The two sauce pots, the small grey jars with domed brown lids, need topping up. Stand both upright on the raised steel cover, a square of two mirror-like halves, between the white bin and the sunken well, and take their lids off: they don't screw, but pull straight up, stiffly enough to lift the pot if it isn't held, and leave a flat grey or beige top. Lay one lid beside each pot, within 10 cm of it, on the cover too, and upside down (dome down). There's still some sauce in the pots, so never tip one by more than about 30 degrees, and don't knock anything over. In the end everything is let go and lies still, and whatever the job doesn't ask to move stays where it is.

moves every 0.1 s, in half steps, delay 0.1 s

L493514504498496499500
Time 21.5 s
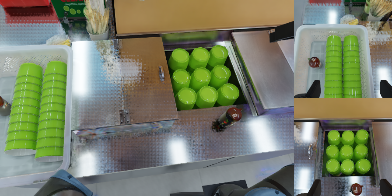C564 R588587337495587550599498513088 L404591314496588547599497513087

L485528506498494499500
L469560515493488498500
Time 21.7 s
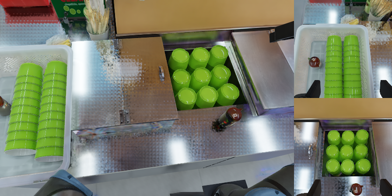C564 R588587337495587550599498513088 L402593314496589546599497514087

L459578517491484496500
L447604525486478493500
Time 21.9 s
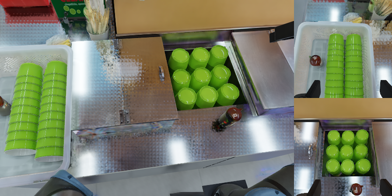C564 R588587337495587550599498513088 L399599316495590544598497519087

L441614526486474493500
L437622529486472493500
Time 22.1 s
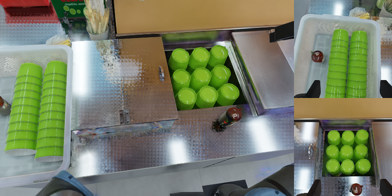C564 R588587337495587550599498513088 L394609318493592539596496527087

L437622529486472493500
L437622529486474493495
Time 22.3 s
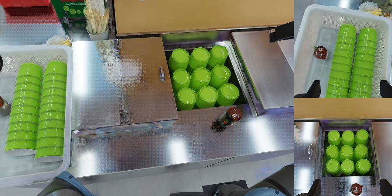C564 R588587337495587550599498513088 L388620321492593535593495535087

L437624529484474494495
L437622529484474494495
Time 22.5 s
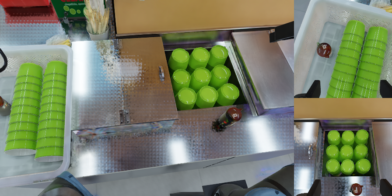C564 R588587337495587550599498513088 L382631323491595529590495543082

L437622529483474492500
L437622527485474491500
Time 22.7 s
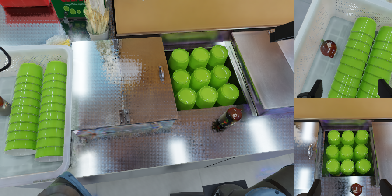C564 R588587337495587550599498513088 L376642326491597524586496551082

L437622527486474493500
L435620530486472495500
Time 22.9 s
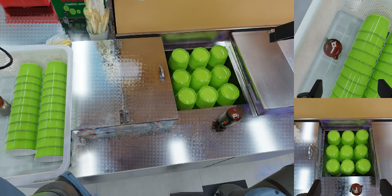C564 R588587337495587550599498513088 L371653328492598519582496558082

L435620530484472494500
L443608528486476493500
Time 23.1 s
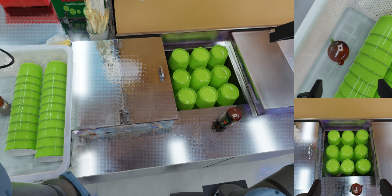C564 R588587337495587550599498513088 L365664331492599513576498565082

L448596524488480495500
L463568518493486498500
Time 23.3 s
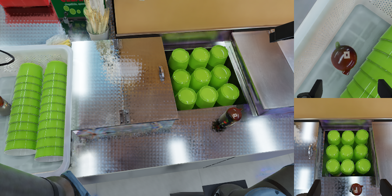C564 R588587337495587550599498513088 L360673333493599509572499570082

L473550514495488497500
L487522506498494499500
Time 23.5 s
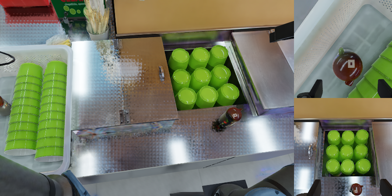C564 R588587337495587550599498513088 L358678334494600506569500572082

L493508504
hold
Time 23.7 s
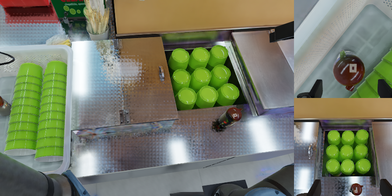C564 R588587337495587550599498513088 L357680334494600506568500573082

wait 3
L501514502
L502528501
L502552501500500500492
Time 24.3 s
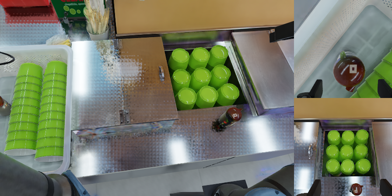C564 R588587337495587550599498513088 L357681335494600506568500573082

L502566499500500500492
L500570500500500500493
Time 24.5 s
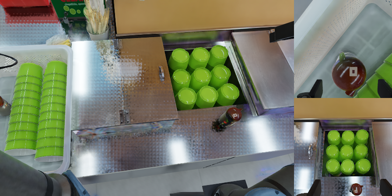C564 R588587337495587550599498513088 L357687335494600506568500573074

L498564501
L499548502
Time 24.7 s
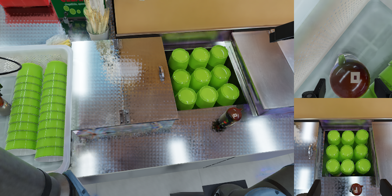C564 R588587337495587550599498513088 L357692335493600506568500573074

L500538500
L500520500500500500460
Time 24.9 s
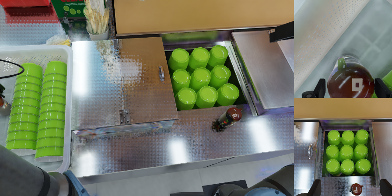C564 R588587337495587550599498513088 L357696335493600506568500573074

L501512498500500500460
L500504500500500500460
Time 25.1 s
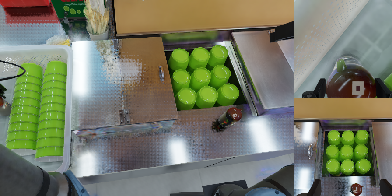C564 R588587337495587550599498513088 L357697335493600506568500573066

L501504498498500499460
L501484498498500499460
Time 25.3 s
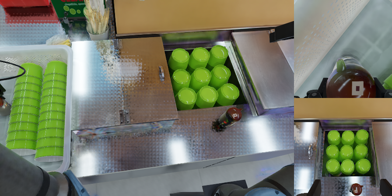C564 R588587337495587550599498513088 L357697336493600506568500573066

L501464498498500499460
L500418500
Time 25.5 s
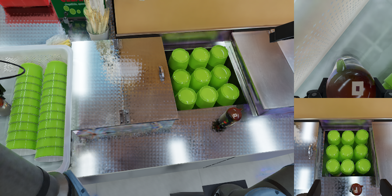C564 R588587337495587550599498513088 L357695335494600505568500573066

L499388502
L513360501
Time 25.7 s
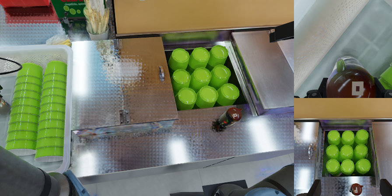C564 R588587337495587550599498513088 L357685335494600505568500573066

L529356499
L573376495502496501490
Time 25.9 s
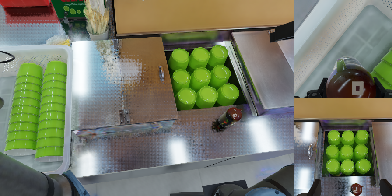C564 R588587337495587550599498513088 L359673335494600505568500573066

L606402493502494501490
L638436490500492500490
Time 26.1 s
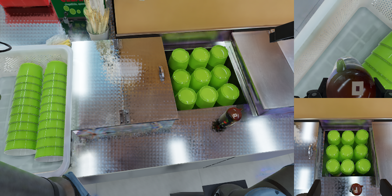C564 R588587337495587550599498513088 L368663334494600506567500575066

L642448489500492500490
R487510506502494501500 L648458489500492500490
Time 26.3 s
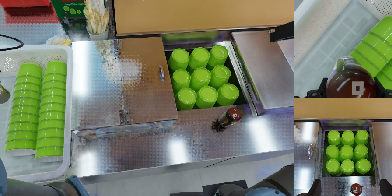C564 R588587337495587550599498513088 L380658334494600505565500576066

R476520511505488505500 L648456489500492500490
R448542522511476510500 L648458489500492500490
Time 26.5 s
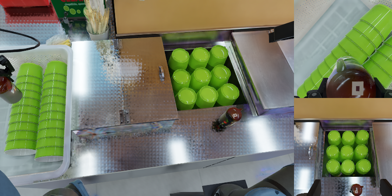C564 R586589338492586551599499516088 L394654333493600505563500578066

R432556531514470513500 L648458488500492500490
R409574541516460514500 L649460491500492500490
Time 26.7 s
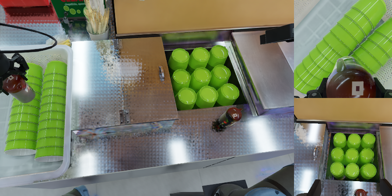C564 R580593340484583553597502525088 L407650332493600505561500579066

R398584544519454516500 L650460495500492500490
R391590548521450517500 L649466514500492500490
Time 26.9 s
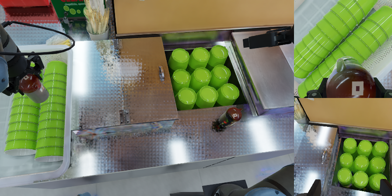C564 R571600344473579555592505538088 L421647331493600505559500581066

R390590546522450519500 L647472525500492500490
R391590548520450520500 L643484549500492500490
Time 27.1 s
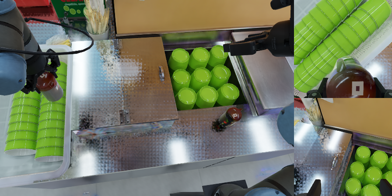C564 R561608349460573555585507553088 L434644333493600504557500582066

R392590545519450518500 L640492560500492500490
R393592547519450518500 L634500576500492500490
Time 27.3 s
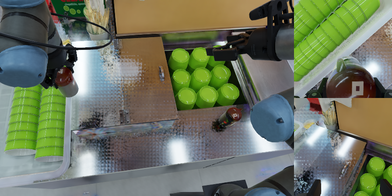C564 R551616353447567552575508566088 L447643338493600504555500584066

R392590545521452517500 L631504581500492500490
R392592545522452519500 L628506586500492500490
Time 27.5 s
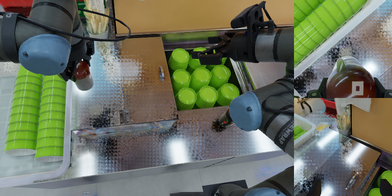C564 R541624357436560547563507577088 L459643345493600504553500585066

R392590543522452519500 L630506585500492500490
R403582540517456516500 L628506584500492500490
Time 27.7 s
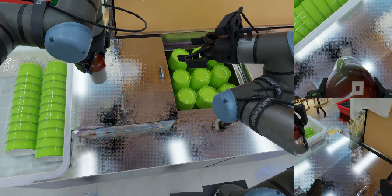C564 R531633361426553540550505586088 L471643353493600504550500586066

R415570537516460514500 L630506583500492500490
R441550526511472510500 L620506578500492500490
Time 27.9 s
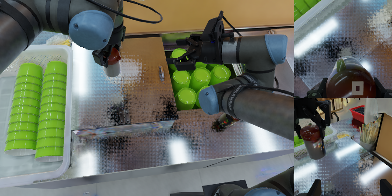C564 R523639365419548533539503592088 L482644361493600504548500588066

R457536518508480508500 L613506573500492500490
R481516507503492503500 L582506553
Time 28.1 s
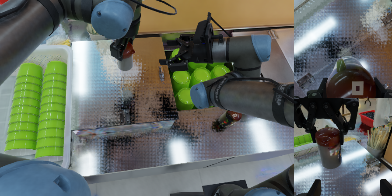C564 R519643366415545528532501595088 L493644368493600504546500589066

R490506503 L560504538
L526502518
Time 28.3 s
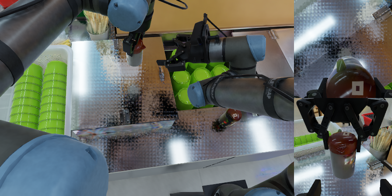C564 R518644367414544527531500595088 L499645371492600504545500589066

L511502510
hold
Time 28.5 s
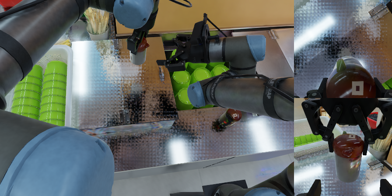C564 R518644367414544527531500595088 L500645372492600504545500589066

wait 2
R485508506
R470516510
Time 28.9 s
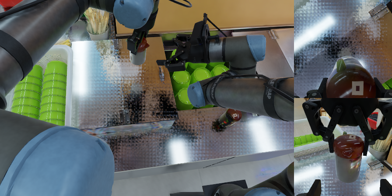C564 R518644367414544527531500595088 L500645372492600504545500589066

R440532522
R422542527
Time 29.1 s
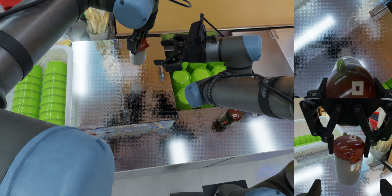C564 R513646368414544527531500595088 L500645372492600504545500589066

R415548529500500500495
R424544524500500500495
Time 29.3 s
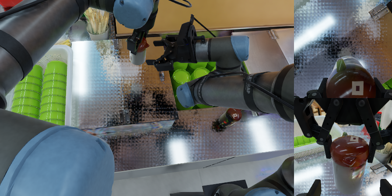C564 R505650371414544527530500595088 L500645372492600504545500589066

R443532519500500500489
R459522515500500500493
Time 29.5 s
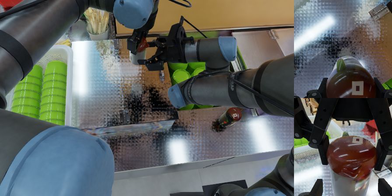C564 R499654373414544527530500595083 L500645372492600504545500589066

R479512508500500500460
R490506503500500500460
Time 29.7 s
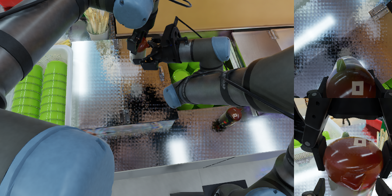C564 R497655374414544527530500595076 L500645372492600504545500589066

R498502501500500500460
R498502501500500500460
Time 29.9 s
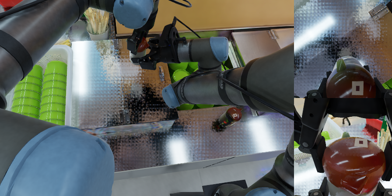C564 R497655374415544527531500595063 L500645372492600504545500589066

R498502501500500500460 L502500499500498500520
R498502501500500500460 L502500499500498500520
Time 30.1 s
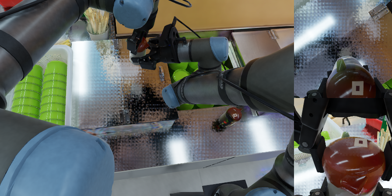C564 R497655374415544527531500595063 L500645373492600504545500589066

R500502500500500500460 L504500499494498485519
L503500497488500470515
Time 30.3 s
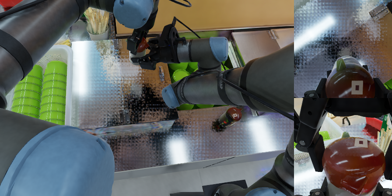C564 R497655374415544527531500595063 L500645373494600503544500590082

L505498497476498440500
L509494494469496423500
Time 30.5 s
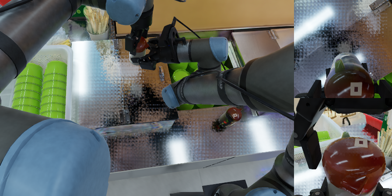C564 R497655374415544527531500595063 L501645372509600497544499590085

L509490494461494407500
L511492493457494402500
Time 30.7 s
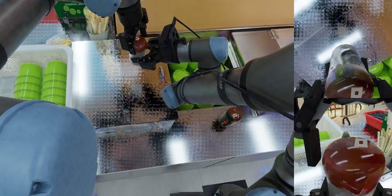C564 R497655374415544527531500595063 L502644372537592486542497591085

L509492495456492398495
L508490500459492399495
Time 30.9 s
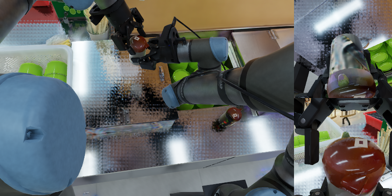C564 R497655374415544527531500595063 L503643371564573475539496592085

L506488498459492399494
L506488498463496406500
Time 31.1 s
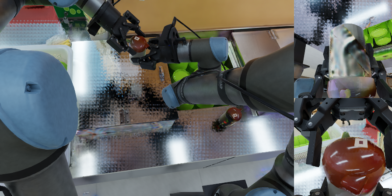C564 R497655374415544527531500595063 L504642371584545469536497593080

L502492501474496434500
L502494501477496444500
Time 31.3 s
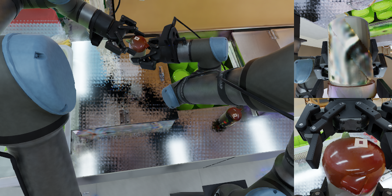C564 R497655374415544527531500595063 L504641371592520467534497594079

L500496500483496461500
L502496499478496450500
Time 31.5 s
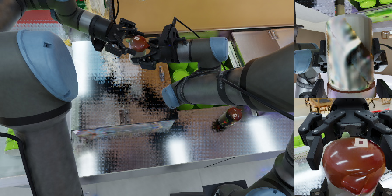C564 R497655374415544527531500595063 L504640371595504468532498595079

L502496499484498463500
L501496502483498461500
